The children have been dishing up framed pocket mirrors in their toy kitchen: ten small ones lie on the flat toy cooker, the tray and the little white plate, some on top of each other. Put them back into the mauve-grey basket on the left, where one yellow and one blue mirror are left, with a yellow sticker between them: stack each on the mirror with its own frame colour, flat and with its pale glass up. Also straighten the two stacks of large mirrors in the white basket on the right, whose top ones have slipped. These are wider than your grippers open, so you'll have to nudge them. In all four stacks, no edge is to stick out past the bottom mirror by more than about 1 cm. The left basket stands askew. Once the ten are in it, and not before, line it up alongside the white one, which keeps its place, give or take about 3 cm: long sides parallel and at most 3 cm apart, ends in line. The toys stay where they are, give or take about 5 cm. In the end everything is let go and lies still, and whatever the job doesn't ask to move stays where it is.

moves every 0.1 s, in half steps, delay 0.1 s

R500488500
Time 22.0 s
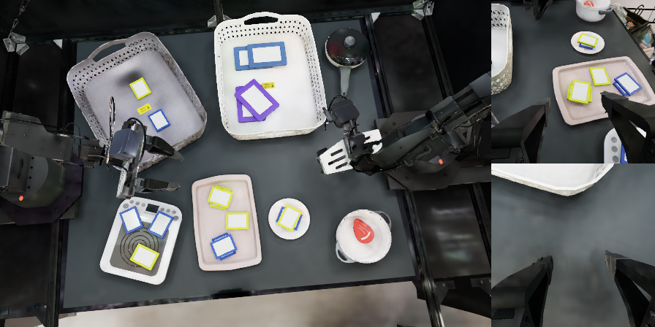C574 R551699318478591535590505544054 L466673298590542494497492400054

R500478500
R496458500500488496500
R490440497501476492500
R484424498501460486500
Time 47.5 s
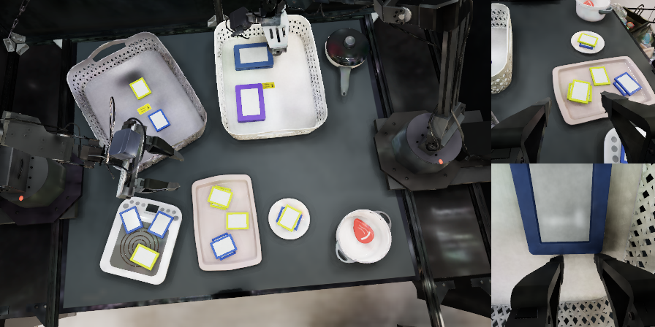C574 R519705394501600498488502599030 L466673298590542494497492400054

hold
hold
hold
hold
R504486500500498502522 L504502500495496506500
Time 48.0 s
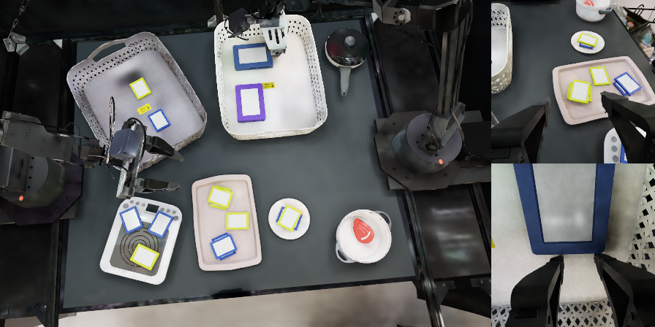C574 R519705393502600498488502599030 L466673298590542494497492400054

R512474501500500500522 L506504501491492509500
R512440501500508502513 L512504497482486516500
R512412503502514502500 L521500492476482520500
R518382498502526502500 L521502488471478527500
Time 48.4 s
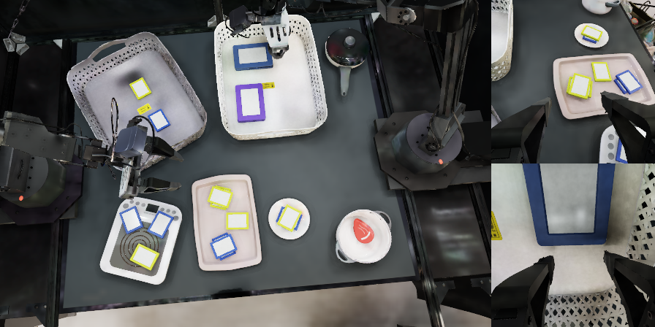C574 R520700392502600498490503599052 L466676298587550496504485401054

R525364490502534502500 L520506484467474533500
R558384461502540502500 L512510477466470537500
R587414436502542502500 L509512473468468539500
R607454416502544502500 L501514466470468541500
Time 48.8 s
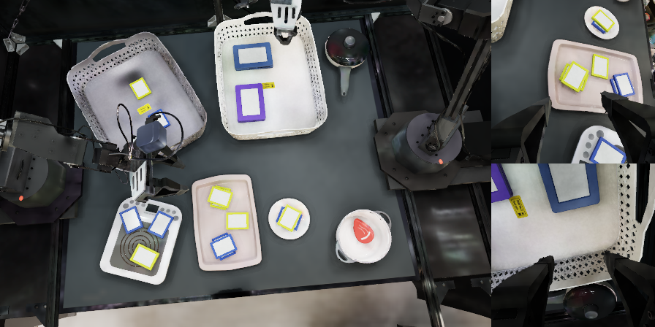C574 R526681388502600498512502599052 L467679295574567499527468409054

R616478407500544500500 L496514463472468541500
R618492405500542500500 L488516457474466544500
R618496403500542500500 L483518452477466546500
R614500405500542500500 L475518447481466550500
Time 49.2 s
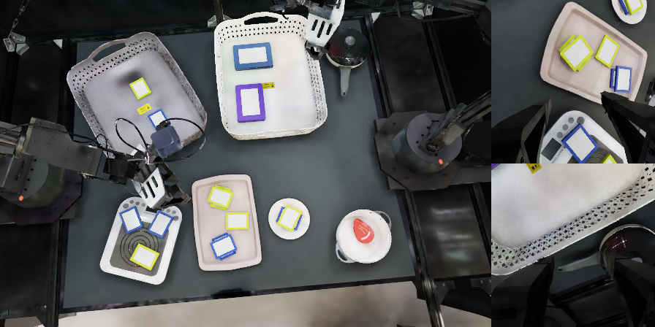C574 R545675372500600499539501592052 L465684289552585500556465425054

R612502406498542498500 L469518447483466551500
R596506421498538498500 L463516446487466551500
R583508434496536498500 L459514446491466551500
R559510453496528496500 L462508452496474544500
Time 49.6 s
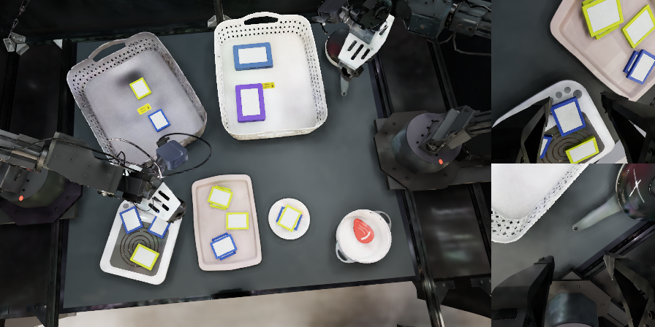C574 R563673357499600500562501579052 L458689281522598500581482444054

R541510466496522496500 L468504459498478538500
R524512482496512496500 L479498470499486526500
R513512491496504496500 L488496479500490516500
R508514497496502496500 L497492488501496506500
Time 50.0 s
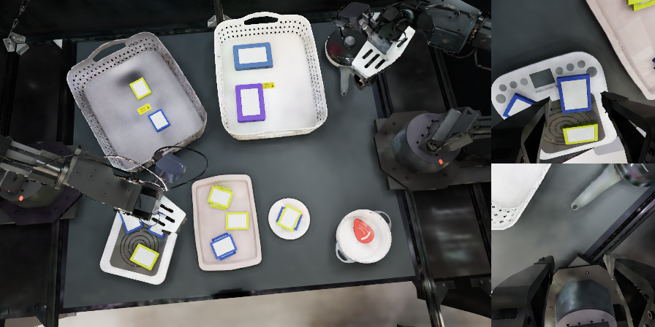C574 R568673352499600500571501571052 L452692275499600500589501455054

R506514497496502496500 L503488492
R506512497 L506488497
R506512499 L506488497
R504510498 L506490497
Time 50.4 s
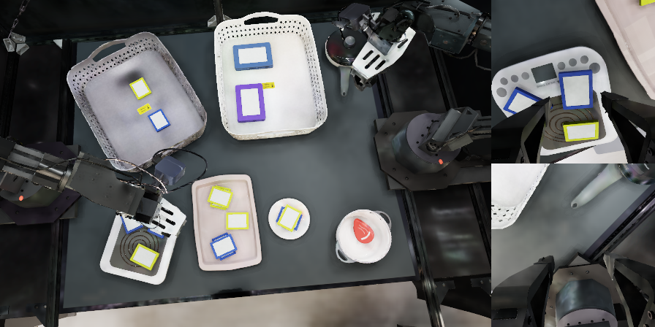C574 R569673352499600500571501571052 L451692274496600501590504456054

R502506500 L506490497
R502504500 L506492499
L504492498
L502494498
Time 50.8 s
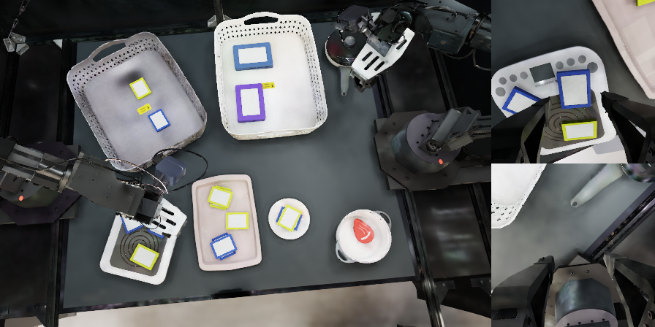C574 R569674351500600499571501571052 L451691274497600501590503456054

L502496498
L502496500
L502496500
hold
hold
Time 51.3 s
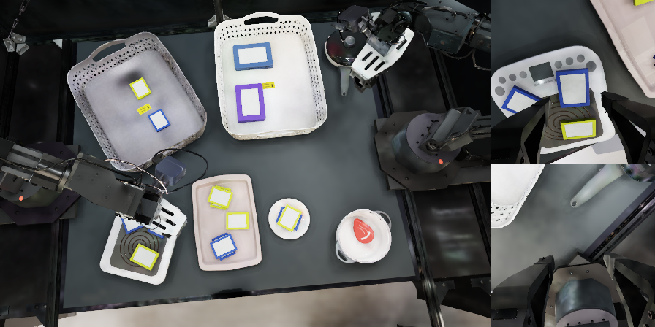C574 R569674351500600499571501570052 L451691273497600501590503456054

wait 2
L496510498498498500500
L494522495496496500500
L491536493492496501500
L486550495492496503500
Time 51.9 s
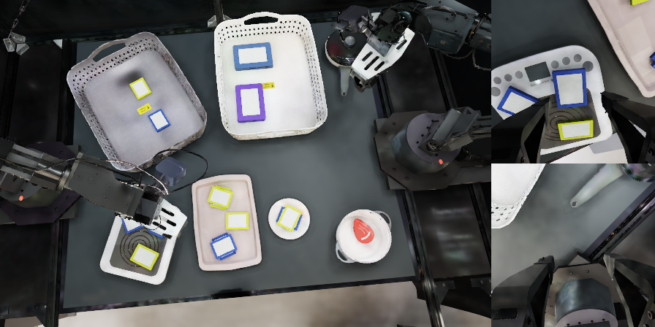C574 R569674351500600499571501570052 L452692272499600499590500457054

L486546499491496505500
L486534503493496507500
L487524505497498506500
L487518505499500506500
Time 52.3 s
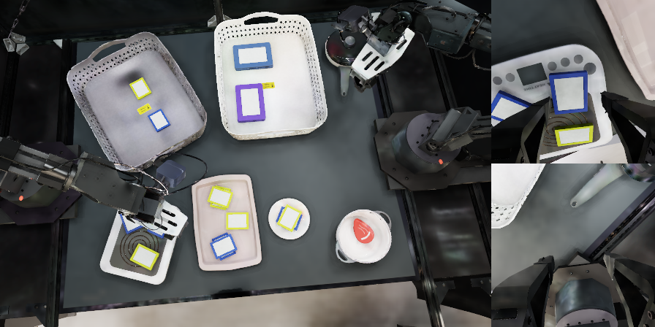C574 R569674351500600499571501570052 L452696271500600494591498459054

L487516505501500506500
L487516507501500506500
L487516505
L489510505
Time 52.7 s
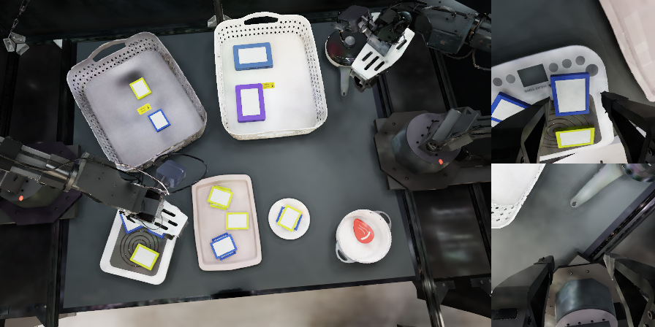C574 R569674351500600499571501570052 L451697271499600494591499459054

L494508503
L496506502
L496506502500500502480
L496506504500500502480
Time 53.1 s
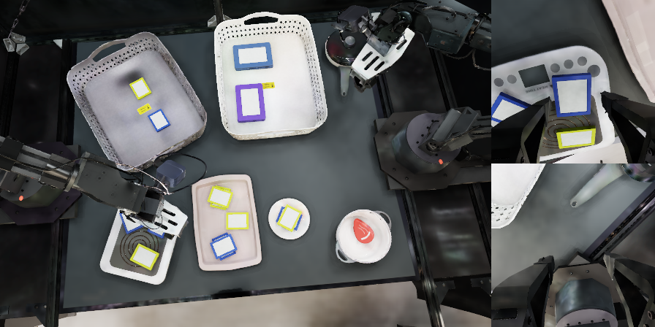C574 R569674351500600499571501570052 L451697272498600494591499459050

L498506502500500502488
L500506500500500500494
L498506500500500500494
L498506500500500500494
L502496500500500500504
L504488498
L501472508502492502500
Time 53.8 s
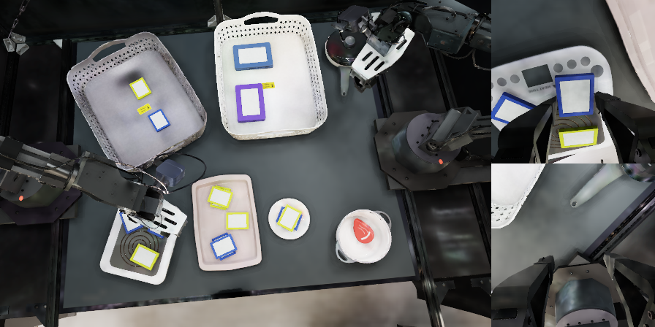C574 R569674351500600499571501570052 L450697272497600494591500459040

L500456516502484500500
L503444549502472496500
L502440579502464496500
L499448612502456498500
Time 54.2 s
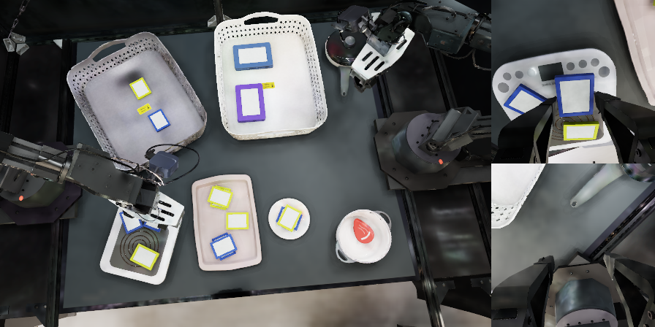C574 R569674351500600499571501570052 L449692277496600495595503469040

L493454632504454498500
L488464640504452498500
L486472641504452498500
L486484641504452500500
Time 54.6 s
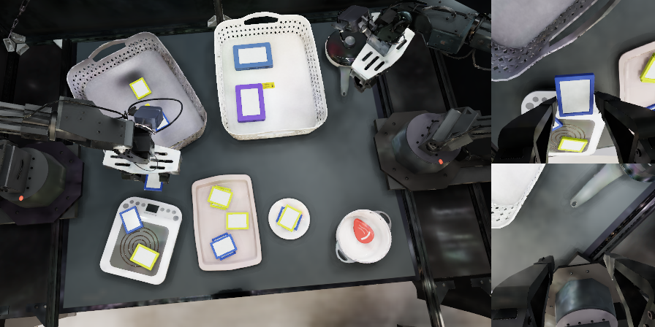C574 R569674351500600499571501570052 L448685299497600495600503497040

L486494643504452500500
L489512634504452498500
L496528626506454499500
L498540600506458499500
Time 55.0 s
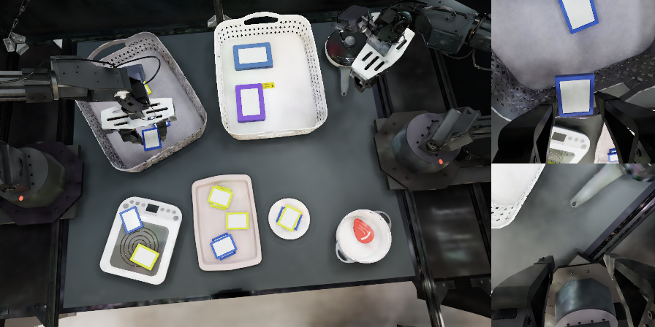C574 R569674351500600499571501570052 L444687323496600496596504526040

L502542581504460498500
L505532551504468496500
L505520533504476498500
L506506517502486498500
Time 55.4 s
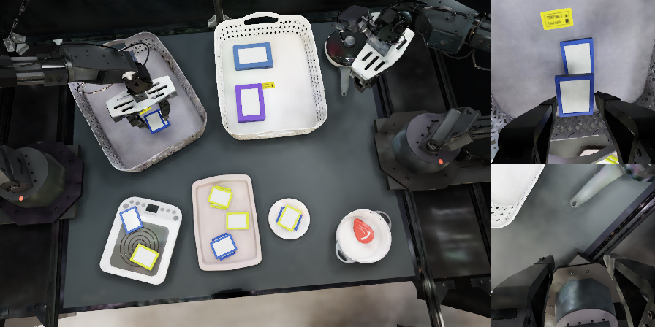C574 R569674351500600499571501570052 L443694335498600497588503547040

L505502509502494498500
L503498506
L504496504
L502496502
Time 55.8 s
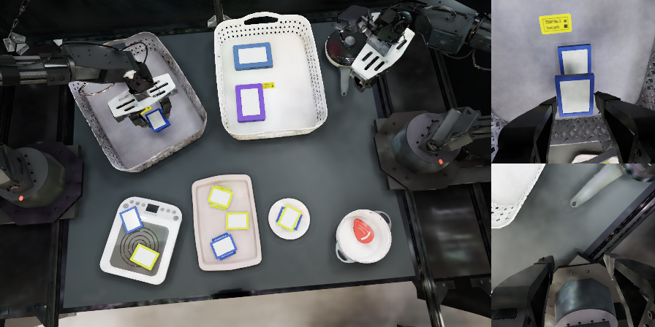C574 R569674351500600499571501570052 L444695336498600498586503551040

L502496502
L502496502
L502496502
L502498500
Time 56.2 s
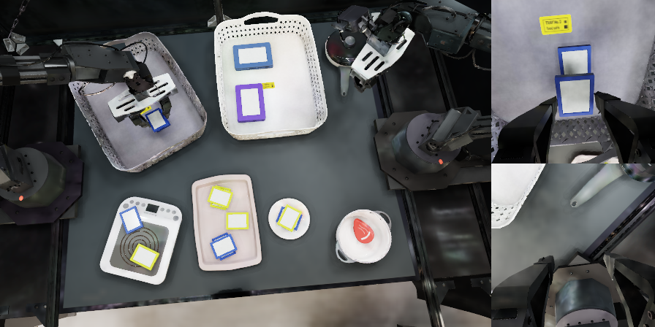C574 R569674351500600499571501570052 L444695337498600498586502551040

L502498500
L502498500
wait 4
L497510510
L492522519500498502500
L490540525
L488556523502498504500
L489548511
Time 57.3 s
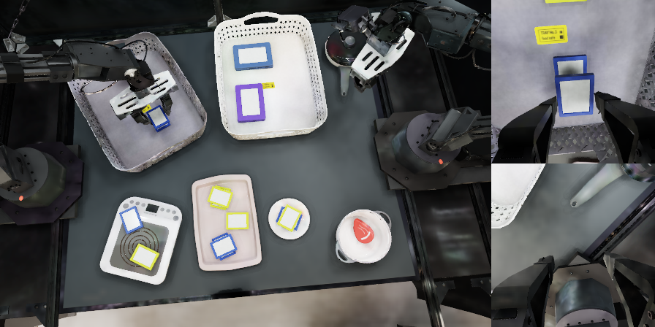C574 R569674351500600499571501570052 L444698340499600500585501553040

L490534503502498504500
L492520499
L492516497
L492512495
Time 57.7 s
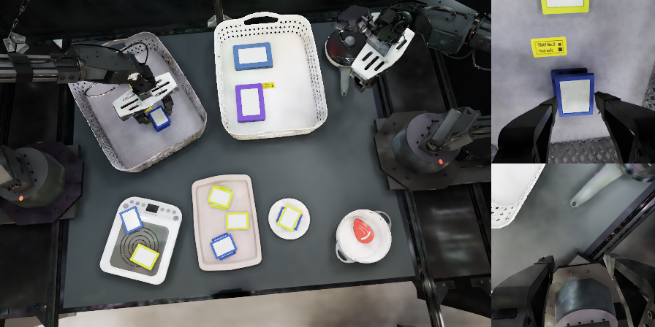C574 R569674351500600499571501570052 L443702341499600501584500554040

L490512495
L492510495
L492510495
L494508495
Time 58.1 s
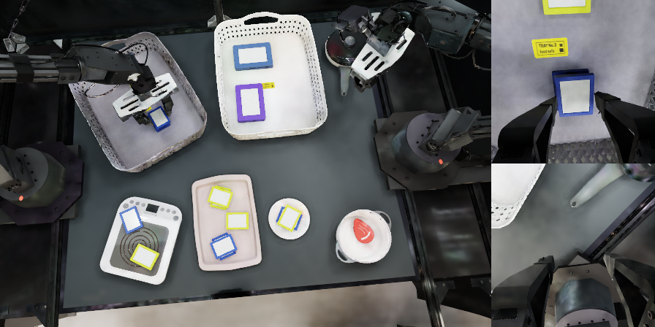C574 R569674351500600499571501570052 L443702341498600501584501554040

L496506498
hold
hold
hold
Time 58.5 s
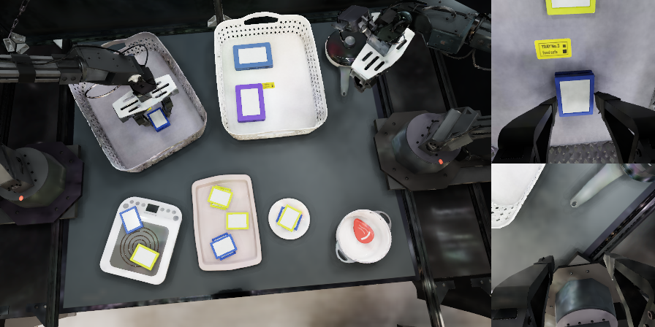C574 R569674351500600499571501570052 L442703341497600501584502554040

hold
L500500500500502500514
L500500500500502500513
L500500500500500500509
hold
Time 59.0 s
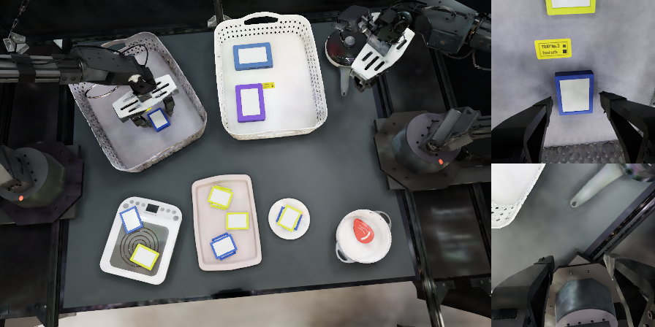C574 R569674351500600499571501570052 L442703341497600501584502554051

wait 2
L502490500
L504482502
L502462496
L505444492500502498500
L503422466500506496500
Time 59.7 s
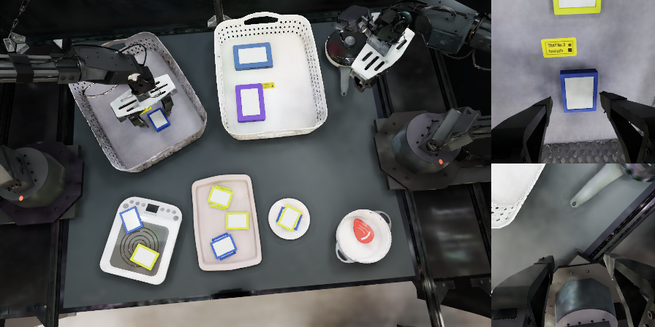C574 R569674351500600499571501570052 L441701340495600499584504554052

L502410440501508494500
L497408403501508494500
L488418376500508498500
L484444358498508498500
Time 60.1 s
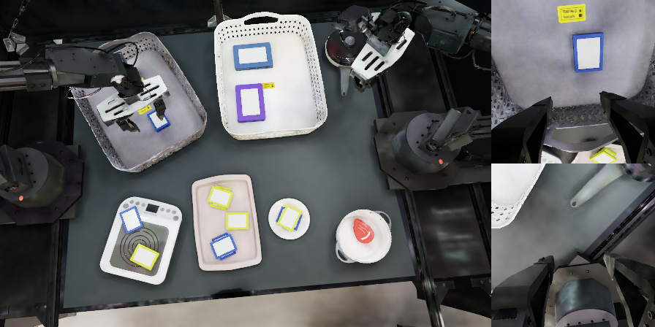C574 R569674351500600499571501570052 L441687329497600500586502551052

L480466351498510500500
L479488347498508500500
L477500345498510500500
L478516353498510500500
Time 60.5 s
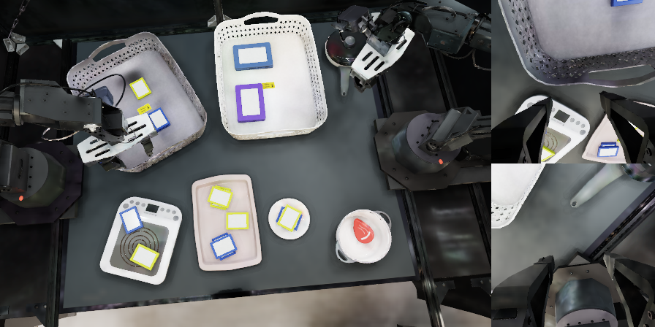C574 R569674351500600499571501570052 L438681303497600500588502547052

L477528361498510500500
L483536388498508500500
L485540410498508500500
L489534443
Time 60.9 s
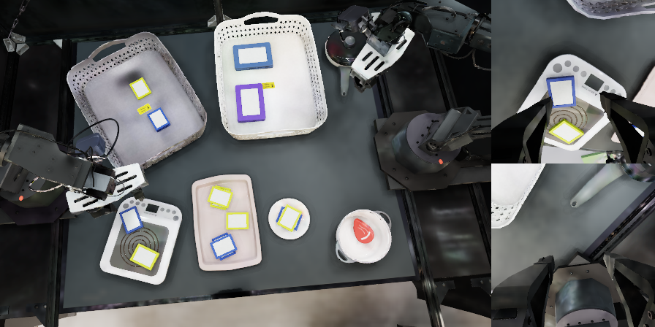C574 R569674351500600499571501570052 L434686281499600500591501542052

L491528465
L496516482
L497508492
L496506496
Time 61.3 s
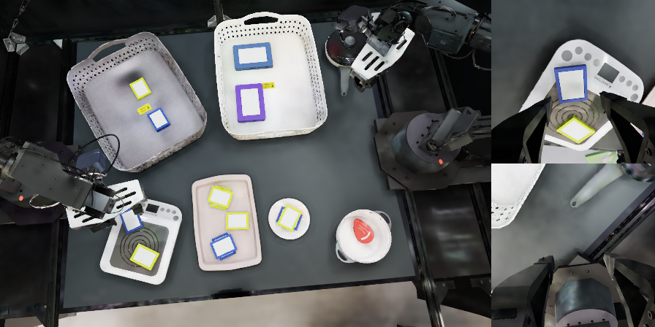C574 R569674351500600499571501570052 L434689275499600500592501540052

L496506498
L498504498
L496504498
L496502498
hold
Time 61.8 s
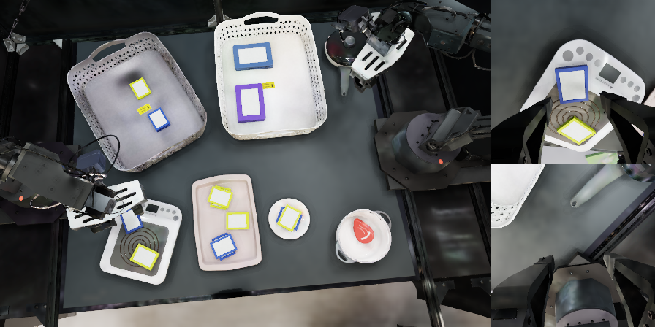C574 R569674351500600499571501570052 L433690275499600500591501541052

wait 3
L500510500
L500520498
L498534500500498500500
L498542498500496500500
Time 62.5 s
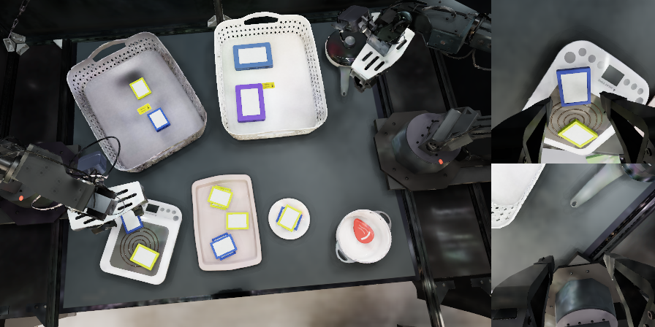C574 R569674351500600499571501570052 L433692275498600500591502541052

L498532500
L498520500500496500500
L500508500
hold
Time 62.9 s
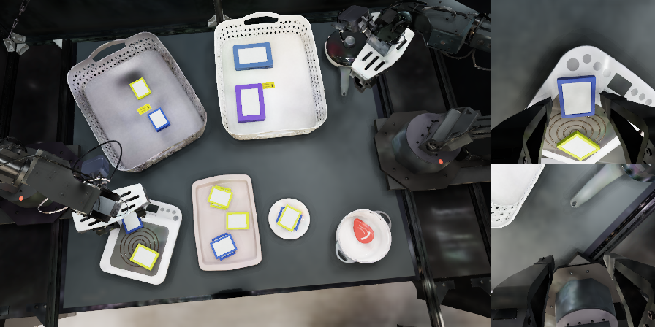C574 R569674351500600499571501570052 L433697275498600500590502543052

hold
hold
L500502500500500500482
L500500500500500500482
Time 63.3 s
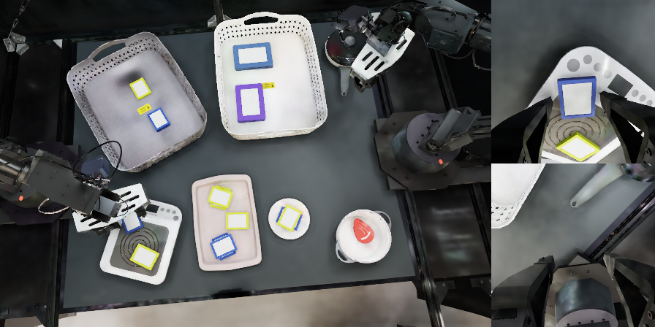C574 R569674351500600499571501570052 L433697275498600500590502543048

L500500500500500500489
L500500500500500500494
L502500500500500500494
L500500500500500500494
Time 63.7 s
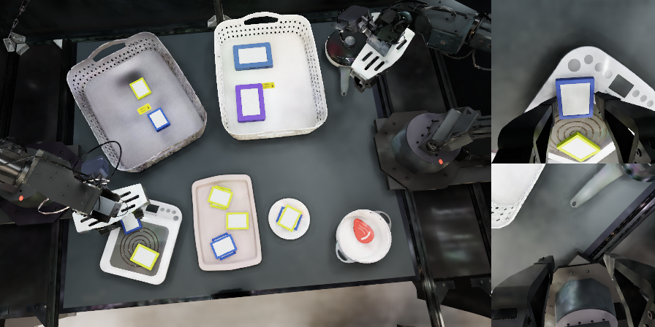C574 R569674351500600498571501570052 L432697275498600499590502544040

L502490500500502500504
L506482499
L505464507
L509448513500498498500
L516438544
L523434573498496496500
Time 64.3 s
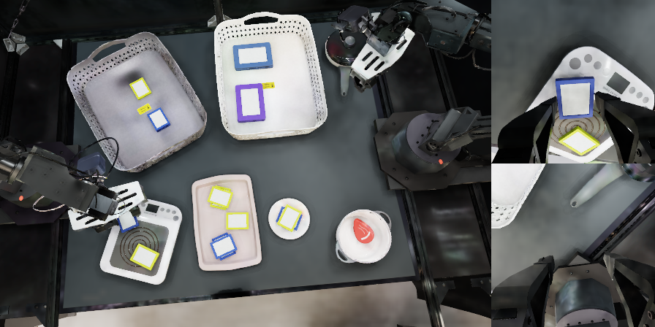C574 R569674351500600498571501570052 L432693276496600500590504543040

L530438607498492496500
L534444626498492496500
L535458638500492496500
L534468642500492496500
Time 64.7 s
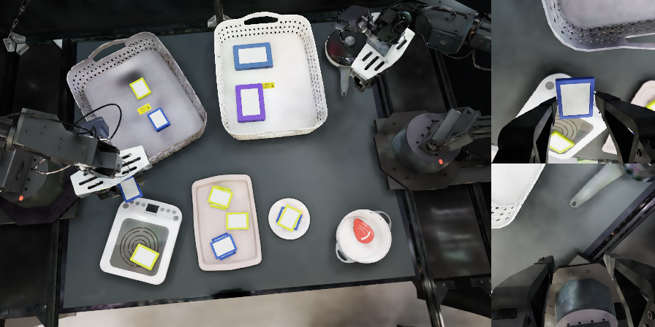C574 R569674351500600498571501570052 L436684294496600499589504545040

L534482644500492496500
L532494648500492498500
L531516638502492498500
L530534627502492496500
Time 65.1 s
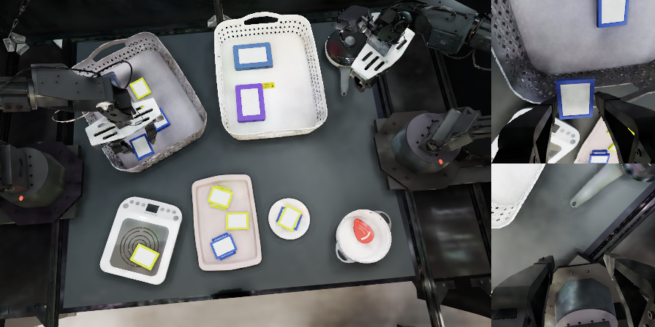C574 R569674351500600498571501570052 L440683318496600498587504549040

L526542601502494496500
L524542581502496496500
L517528554
L514516538
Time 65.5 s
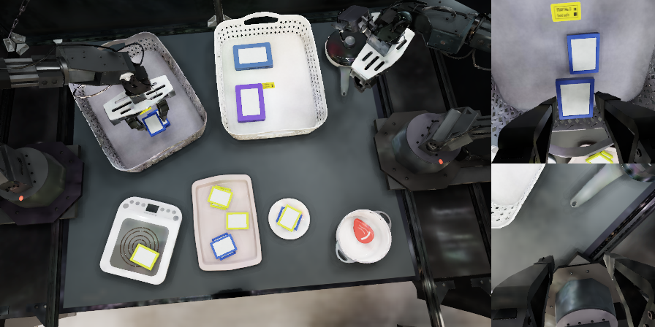C574 R569674351500600498571501570052 L443692334496600497585505552040

L512502523
L510494517
L509490513
L509490513
